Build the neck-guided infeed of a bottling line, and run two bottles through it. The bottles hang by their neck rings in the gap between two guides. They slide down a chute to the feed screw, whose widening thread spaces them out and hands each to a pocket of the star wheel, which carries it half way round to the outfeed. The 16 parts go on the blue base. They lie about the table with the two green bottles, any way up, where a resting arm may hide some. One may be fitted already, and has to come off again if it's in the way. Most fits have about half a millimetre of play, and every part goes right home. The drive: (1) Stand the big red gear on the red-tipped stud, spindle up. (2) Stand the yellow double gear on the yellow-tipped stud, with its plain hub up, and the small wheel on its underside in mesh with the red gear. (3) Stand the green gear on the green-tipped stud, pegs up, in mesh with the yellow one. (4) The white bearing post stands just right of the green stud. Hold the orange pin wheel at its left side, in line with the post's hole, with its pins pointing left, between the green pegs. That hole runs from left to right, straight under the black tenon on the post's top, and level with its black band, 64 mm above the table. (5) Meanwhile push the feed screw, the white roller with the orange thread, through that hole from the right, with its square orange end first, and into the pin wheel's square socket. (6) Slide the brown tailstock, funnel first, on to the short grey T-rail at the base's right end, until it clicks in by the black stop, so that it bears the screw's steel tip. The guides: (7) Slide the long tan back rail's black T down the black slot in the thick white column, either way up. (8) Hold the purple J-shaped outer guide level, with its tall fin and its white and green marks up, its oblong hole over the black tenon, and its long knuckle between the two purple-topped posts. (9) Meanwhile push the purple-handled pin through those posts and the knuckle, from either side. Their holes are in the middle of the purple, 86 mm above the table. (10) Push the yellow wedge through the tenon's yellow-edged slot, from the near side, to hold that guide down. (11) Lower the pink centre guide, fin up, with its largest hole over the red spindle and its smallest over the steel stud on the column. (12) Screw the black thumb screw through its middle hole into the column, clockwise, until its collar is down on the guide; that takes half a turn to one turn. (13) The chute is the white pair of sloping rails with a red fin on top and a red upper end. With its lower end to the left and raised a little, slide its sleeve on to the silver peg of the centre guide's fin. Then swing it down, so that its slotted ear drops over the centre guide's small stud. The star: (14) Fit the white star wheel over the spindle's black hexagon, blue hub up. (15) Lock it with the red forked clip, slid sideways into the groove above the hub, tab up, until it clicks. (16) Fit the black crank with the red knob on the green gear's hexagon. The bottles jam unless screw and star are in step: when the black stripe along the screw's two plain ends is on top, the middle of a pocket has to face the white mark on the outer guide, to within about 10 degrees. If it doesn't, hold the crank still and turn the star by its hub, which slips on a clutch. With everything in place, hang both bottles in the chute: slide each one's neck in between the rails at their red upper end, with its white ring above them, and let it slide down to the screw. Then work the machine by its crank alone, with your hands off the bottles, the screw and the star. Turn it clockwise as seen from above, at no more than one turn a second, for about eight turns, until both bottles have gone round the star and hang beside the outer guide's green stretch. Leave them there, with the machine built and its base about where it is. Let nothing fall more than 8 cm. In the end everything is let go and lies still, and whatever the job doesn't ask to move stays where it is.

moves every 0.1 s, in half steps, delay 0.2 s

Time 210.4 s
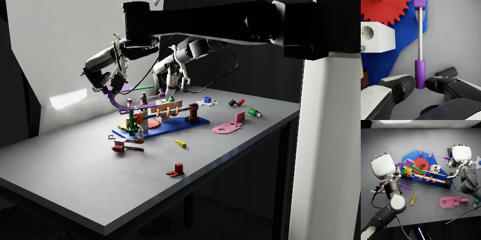C518 R482594644487599490440500580012 L444574576506589544401502511010

L519492580486494492495
L521492561493498493495
L521490561493496493495
L517490563487492491495
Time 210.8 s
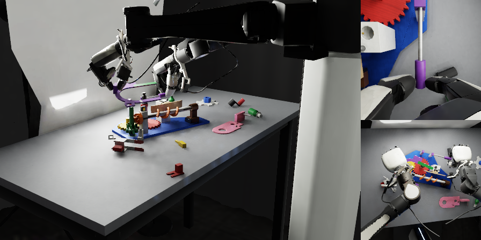C518 R482594644487599490440500580012 L447573587509592537400506508010

L516488568487490494495
L525496572489490492495
L521504561484486491495
L513504541490488493495
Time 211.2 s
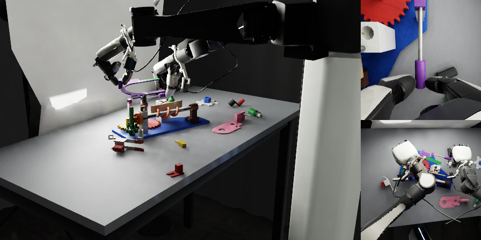C518 R482594644487599490440500580012 L449572598511595529401511502010

L509514521491490496495
L505524506488490496495
L502528501488490496495
L500524500494494498495
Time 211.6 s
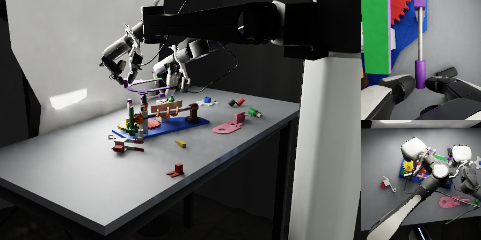C518 R482594644487599490440500580012 L451574605513597522401515494010

L501520506
L500514503
L500512503
L500514503
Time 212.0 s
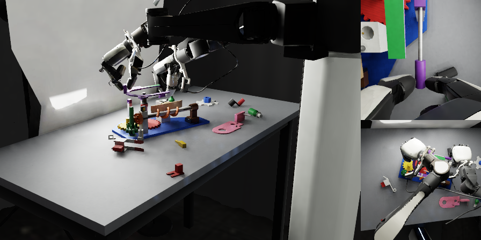C518 R482594644487599490440500580012 L451579604513597518402515489010

L500512503
L502510501
L502508501
L502506501
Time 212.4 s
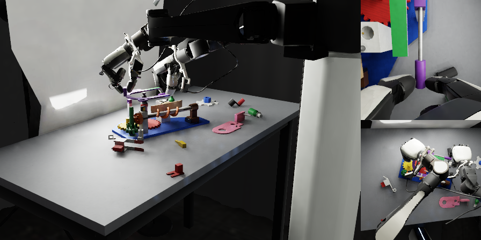C518 R482594644487599490440500580012 L451581604513597518402515489010

L502504501
hold
hold
hold
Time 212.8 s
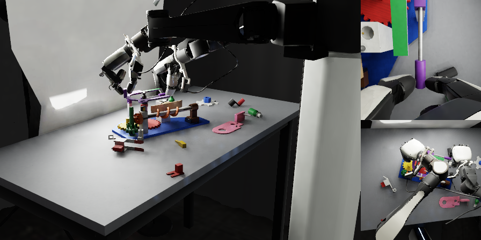C518 R482594644487599490440500580012 L451582604513597518402515489010

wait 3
L498502499502500501495
L501504496502500504495
L501506496
L501506496
L498504496
hold
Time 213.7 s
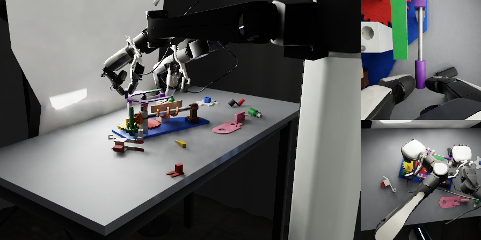C518 R482594644487599490440500580012 L452583605512597519402514490010

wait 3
L500500497505498506495
L500500497507498510495
L502506497503502507495
L502510501
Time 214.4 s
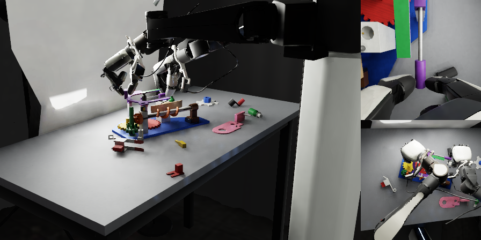C518 R482594644487599490440500580012 L451583604509597522401511489010

L502512501
L502510501
L500510500
L502510501
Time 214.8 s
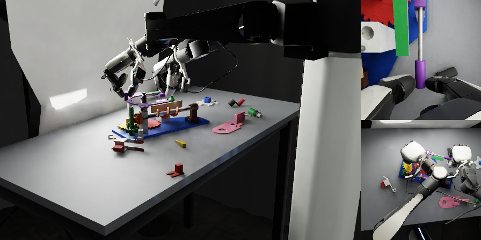C518 R482594644487599490440500580012 L451585604507597522401510490009

L502510501
L502508501
L501504498501498498495
L501504496500496497495
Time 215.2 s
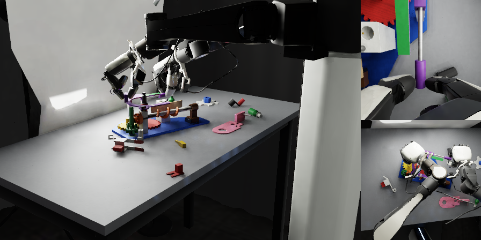C518 R482594644487599490440500580012 L451586604507597522401510490009

L501504498498500499495
L503504502500506500495
L502504501500502500495
L503506500501498498495
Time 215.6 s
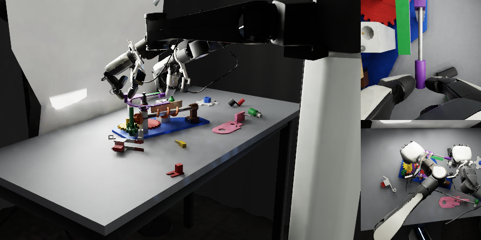C518 R482594644487599490440500580012 L451586604507597523401510489009

L503506500500498497495
L502508501
L502510501497500498495
L502512501495500497495
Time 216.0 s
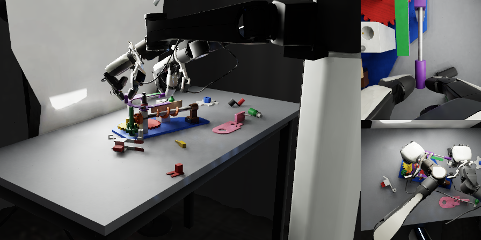C518 R482594644487599490440500580012 L451587604508597523401511490009

L500506503496500495495
L501502506
L502500504
hold
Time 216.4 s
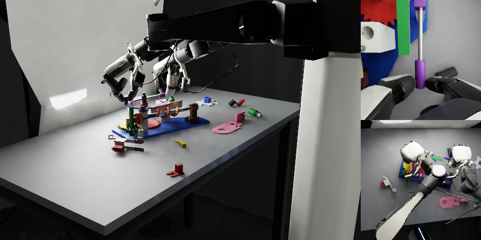C518 R482594644487599490440500580012 L451589604510597521401513489009

hold
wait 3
L500502500496500502495
L497504498494498505495
L498504499497498505495
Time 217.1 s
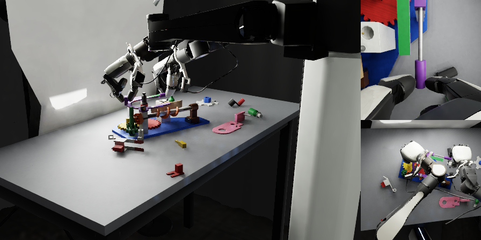C518 R482594644487599490440500580012 L451589604510597520401512489009

L500504497
L500504497
L498502496
L497502498
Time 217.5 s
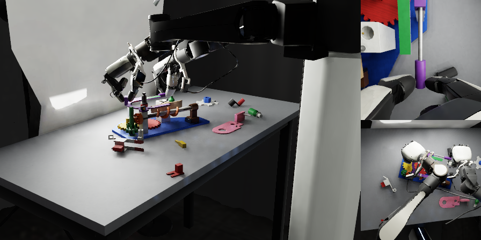C518 R482594644487599490440500580012 L451589605508598518401510489009

L498502496
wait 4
R494500498503502500493
R489500495504504501493
R487500491
R483502486
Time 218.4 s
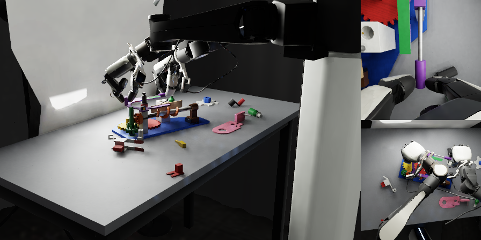C518 R482594644487599491441500581012 L451589604508598518401510489009

R485502487
R486500485
R485500487
R486500488
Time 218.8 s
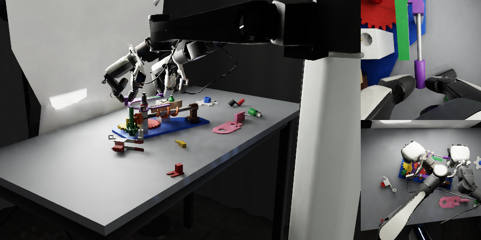C518 R480594642487599492442499581012 L451589604508598518401510489009

R490500490
R491500491
R493500490
R493498490
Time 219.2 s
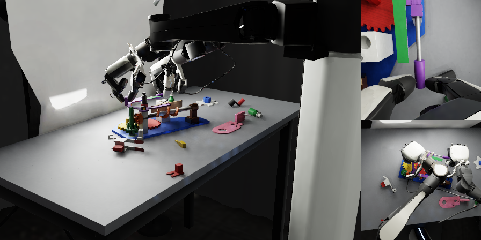C518 R480594642487599493442498582012 L451589604508598518401510489009

R493498490
R494498491
R493498493
R495498494
R496500495
hold
R505502506
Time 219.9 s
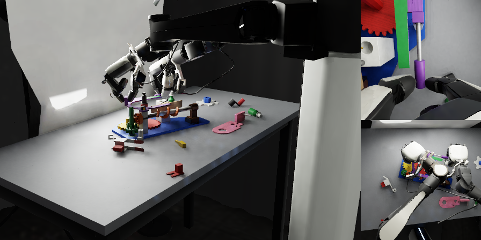C518 R478594641486599492442498581012 L451589604508598518401510488009

R505502506
R505502506
R504502505
R502500504
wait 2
R502502501500500497514
R502502501500500497513
R500500500500500500509
R500500500500502500505
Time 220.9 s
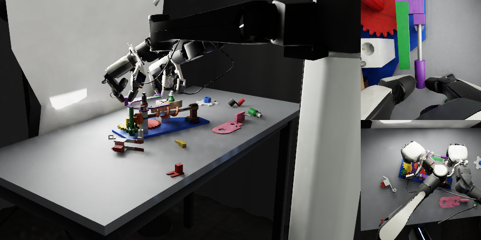C518 R478594641487599492441499581012 L451589604508598518401510488009

hold
hold
hold
hold
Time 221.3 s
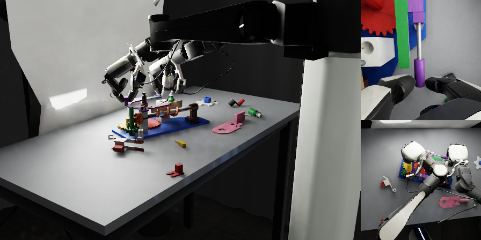C518 R479594641487599492442499581013 L451589604508598518401510488009

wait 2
L500500500500500500517
L499500502500500500517
L500500500500500500512
L500500500500500500507
L498500499500500500506
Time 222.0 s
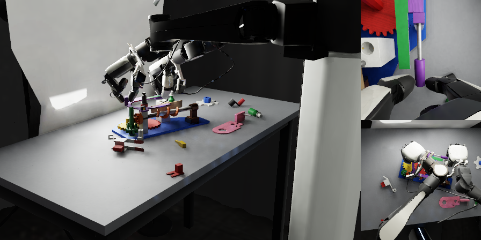C518 R478594641487599492442499581013 L451589604508598518401510488013

L498500499500500500505
hold
R515500513500498500512 L500476500
R533502523500498500512 L500454500
R536498528496506499510 L499438504502510497500
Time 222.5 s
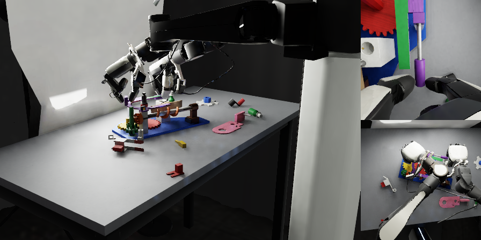C518 R479594641487599492442499581014 L451589604508598518401510488015

R535498527491512496508 L499436504503520495500
R522498511482518495506 L505454496503528495500
R509500494476524493505 L511468488501536496500
R500496490475524494505 L521490481493538495500
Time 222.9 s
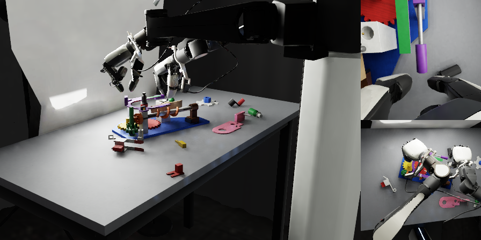C518 R484595643489598487445505584020 L452578605511598517401512498015

R498496486475524494505 L525504476491538496500
R499498484476522493500 L526508477492538497505
R498498486477520494500 L525508478492540497505
R495496489483516496500 L523506477491538499506
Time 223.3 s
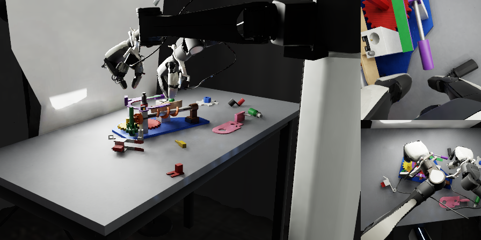C518 R486595641490595471461523589021 L455577601517598508404514523015

R496496492487512498500 L525504478493538500505
R497498493490508497500 L525504478492538501505
R499498494492508497500 L525504478492540501505
R498498499496504499500 L525504478494538501506
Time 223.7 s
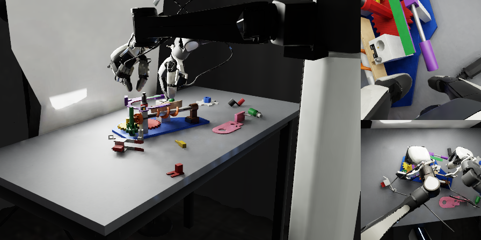C518 R486595639490591461471535589021 L460578597517598496414517547017

R497498498 L525504478494538501505
L525504478495538504505
L524504480497538505505
L525504478497540505505
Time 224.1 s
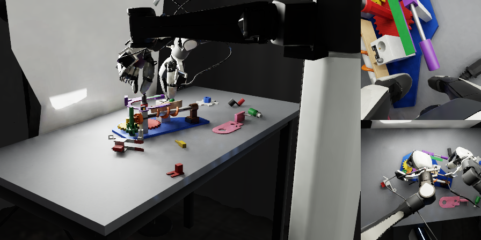C518 R486595639490590458474538589021 L465578593512598486429518568018

L525502478497540505505
L525502478495538507506
L525504478497538508505
L528504478500538507505
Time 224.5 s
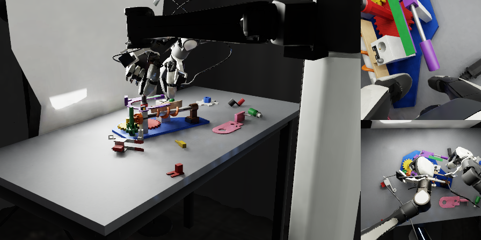C518 R486595639490590458474538589021 L469579589502598481450518585020

L526504477500538507505
L526502477499538509506
L528502478500536507505
L529504476501536508506
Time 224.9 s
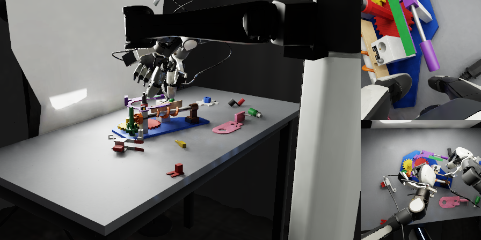C518 R486595639490590458474538589022 L473579585489597480474517595021

L527504475503536510505
L528504474502536511506
L530504472502536511505
L532504471505536511506
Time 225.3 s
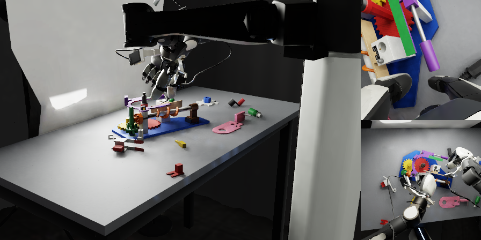C518 R486595639490590458474538589022 L479580580475596486502515599023

L532504471505536511505
L531506470505536513506
L535508468505534511505
L536508467505534513505
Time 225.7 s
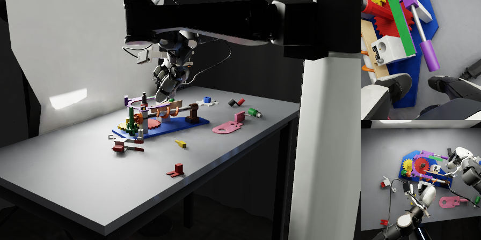C518 R486595639490590458474538589022 L484580576464593496523514596025

L537508465506534512505
L537510465507536515500
L539514462505534513500
L541518460504536515500
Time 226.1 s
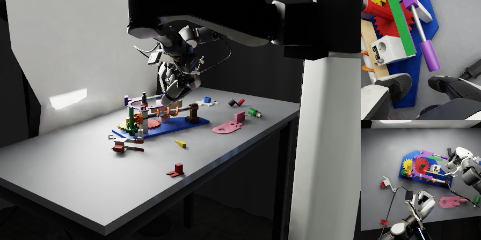C518 R486595639490590458474538589022 L490582571454588510546513588026

L542522461505536513500
L539538462505536511500
L541554460502532504500
L533562467503528502500
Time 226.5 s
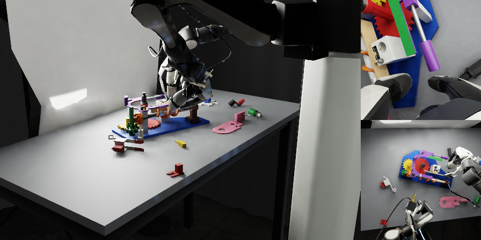C518 R486595639490590458474538589022 L498585564449581528566517573026

L522560476503522502500
L513544485501512498500
L507536493503508500500
L504532501508508503500
